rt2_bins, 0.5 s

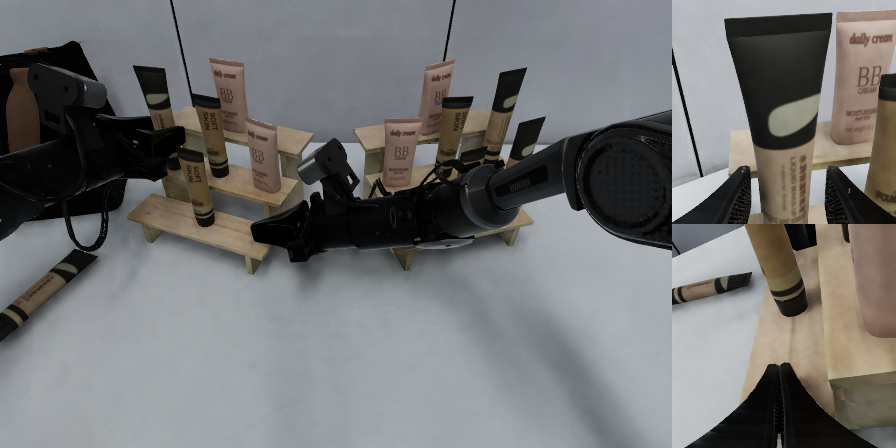R 435 68 54, 17 94 -29, 91 -26 -31, 0. L 528 192 136, 84 -51 -17, -52 -85 -1, 38. Camera 29 -13 439, 74 -2 -68, -1 -100 1

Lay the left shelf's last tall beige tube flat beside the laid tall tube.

0 128 128 128 128 128 128 255 128 128 128 129 129 128 255
